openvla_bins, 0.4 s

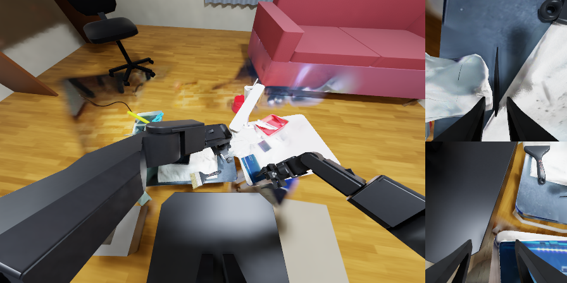R 231 192 569, -62 55 56, -30 -83 48, 53. L 43 68 721, 0 49 87, -89 39 -22, 26. Base. Camera 698, 0 -50 -87

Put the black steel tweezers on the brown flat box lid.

128 128 128 128 128 128 136 128 129 129 128 128 128 69 128 128 128
